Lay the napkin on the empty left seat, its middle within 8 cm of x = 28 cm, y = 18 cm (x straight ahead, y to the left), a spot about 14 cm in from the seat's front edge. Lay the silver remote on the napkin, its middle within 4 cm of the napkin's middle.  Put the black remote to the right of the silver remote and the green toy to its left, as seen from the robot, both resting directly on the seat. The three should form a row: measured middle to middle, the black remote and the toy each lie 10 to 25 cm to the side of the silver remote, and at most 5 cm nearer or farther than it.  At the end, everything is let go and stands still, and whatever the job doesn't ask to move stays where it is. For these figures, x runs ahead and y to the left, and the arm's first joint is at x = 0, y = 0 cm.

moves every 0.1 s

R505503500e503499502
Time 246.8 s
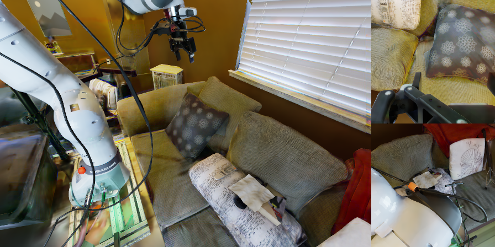C536 R501549441521597509433508574088e411473344

R519511498499501501500e513498509
R541525495499502502500e528497518
R568542489498504504500e547498528
R592561481497504505500e567500537
R609580470496504506500e586507542
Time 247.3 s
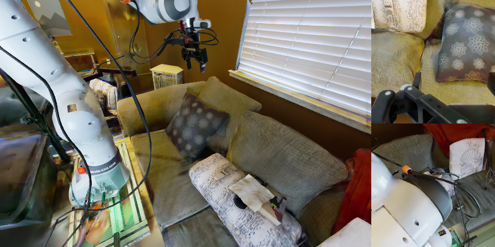C536 R517562435518598506437507577088e421473350

R584562479497502504500e569507533
R587574470497503504500e577515532
R589587457496503504500e583525529
R569566465496502503500e564521520
R574584447495503504500e575531517
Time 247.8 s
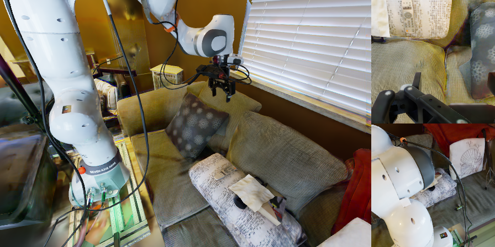C536 R545589420511599501441506581088e446477359

R573599434495503504500e582541512
R556576449496501503500e563534508
R554590435496501503500e568543504
R547596428495501504500e567550499
R541603417494501504500e566556495
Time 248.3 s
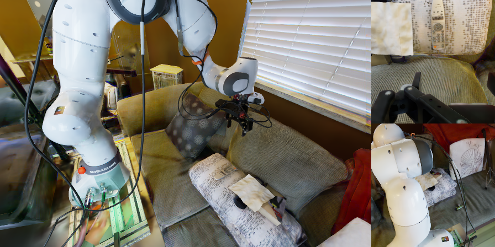C536 R564626392504600493446508584088e472491361

R530576440496500502500e549544495
R523569446496499502500e542542493
R517555457497498501500e532536494
R514540467497498501500e523527495
R512523479e515518497
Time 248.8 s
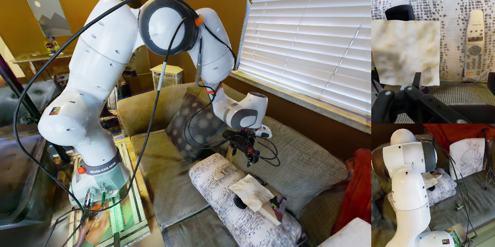C536 R568652371498599489447509584088e486505358

R511510490
R511500497500498498500
R509497499500498498500
R508497499500498498500
R507498498
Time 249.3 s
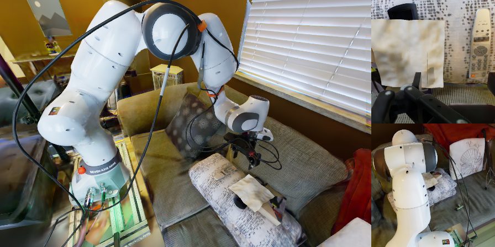C536 R569653370499599489447509584088e488507358

R505499498
R503499498
R502500498
hold
hold
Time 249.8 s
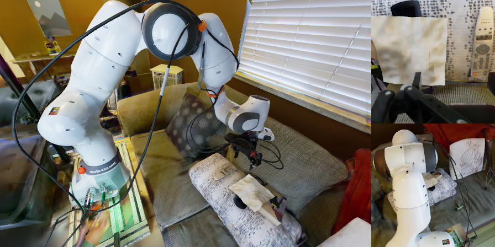C536 R571653370500599488446510584088e488507358

hold
hold
hold
R501515499500500500460
R503530497500500500460
R503530497500500500460
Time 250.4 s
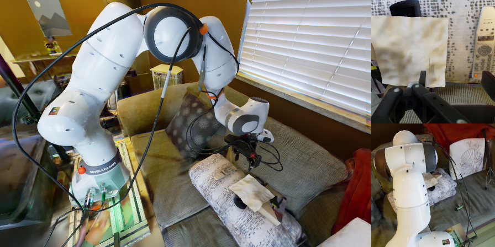C536 R571655369500599488446510583075e489508358

R504538496500500500460
R506541496500500500467
R507545496500500500476
R507535498500500500485
R507534498500500500494
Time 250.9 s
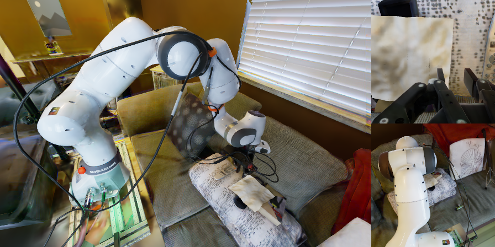C536 R571670368500599489446509583033e495518359

R507530498
R507527498
R506524498
R505521498
R504517498
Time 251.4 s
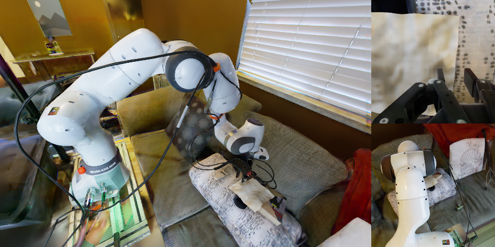C536 R572680367499599489446509583033e498527359

R504514499
R503512499
R503509499
R502509499
R502509499
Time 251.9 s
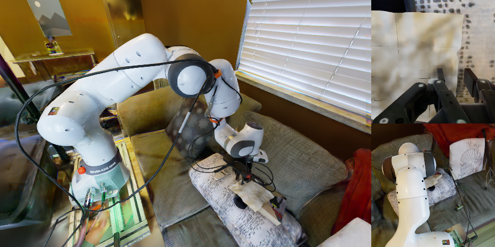C536 R572684366500599489446509583033e499531359

R502508499
R502506499500501500467
R501504499500501500467
R501503499500501500470
R500503499500501500479
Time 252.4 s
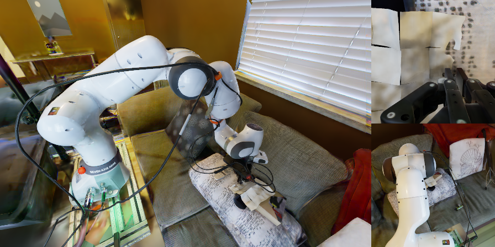C536 R573685366500599489446509583010e500532359

R500502499500501500489
R500502499500501500491
R500502499500501500491
R500502499500500500491
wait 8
R498485500
R496470500
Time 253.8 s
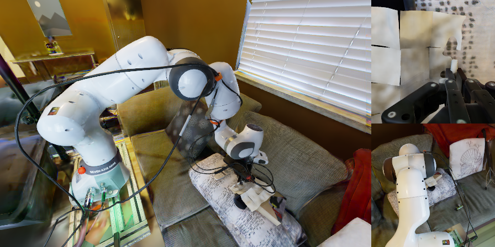C536 R573686366500599489446509583009e500532359

R493447501
R488425501
R482409501
R478424501
R473422502499500503491
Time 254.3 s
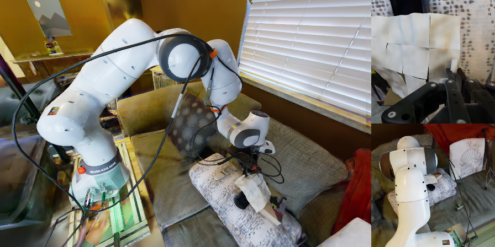C536 R576666365503599488447511584009e494518358

R463424501500499503491
R455420500500499503491
R458437501500499503491
R450450498500499503491
R443463496500499503491
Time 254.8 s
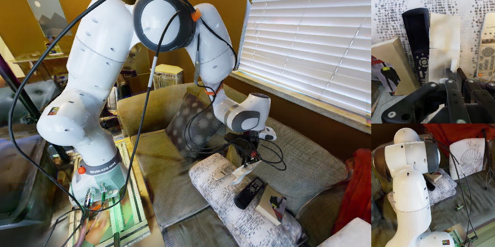C536 R568647364502599488447511584009e484502356

R437470494500499503491
R448474495
R449480494
R447485492
R442490489
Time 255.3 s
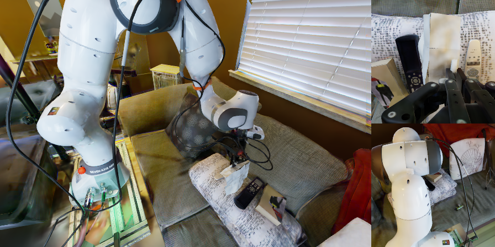C536 R553645362500599488446510583009e476493354

R451490491
R451490491
R450491491
R445492490
R453491492
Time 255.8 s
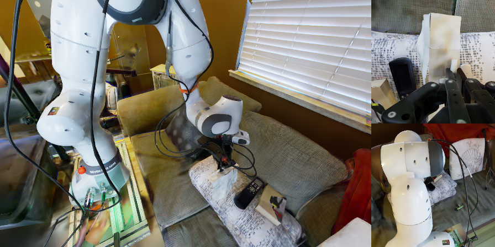C536 R538647357499599488445510583009e472489353

R452492494
R451494495
R446496495
R454495498
R454498501501502500491
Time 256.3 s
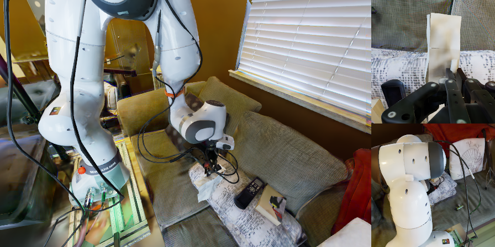C536 R524650354499599488445510583009e469487353

R454501503
R451505503501502500491
R459502503
R460508507501503501491
R461513510501503501491
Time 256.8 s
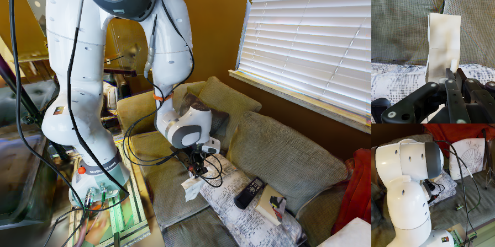C536 R510654355498599489446508584009e469488355

R458520512501503502491
R465517510501503502491
R468521512501503502491
R470524514501503502491
R468529517501504503491
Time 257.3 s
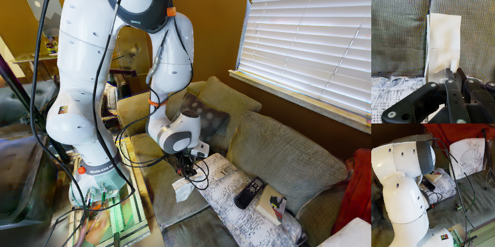C536 R499662359495599491448505585009e474492360

R473523514501504502491
R474524517501504502491
R474526522501504502491
R473529526501504503491
R478523522500504502491
